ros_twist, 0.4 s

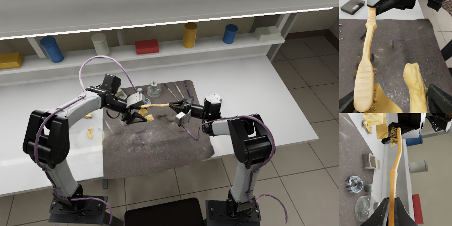R 400 -50 179, 31 95 -10, 22 3 97, 5. L 353 72 172, 2 -83 -56, -99 -11 12, 62. Camera -120 -38 924, 54 0 -84, 3 -100 2

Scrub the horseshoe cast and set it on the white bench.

right_twist: {linear: {x: -0.001, y: -0.001, z: 0.000}, angular: {x: 0.00, y: 0.00, z: 0.00}}
right_gripper: {position: 0.000}
left_twist: {linear: {x: 0.002, y: -0.001, z: 0.002}, angular: {x: -0.01, y: -0.01, z: -0.01}}
left_gripper: {position: 0.022}
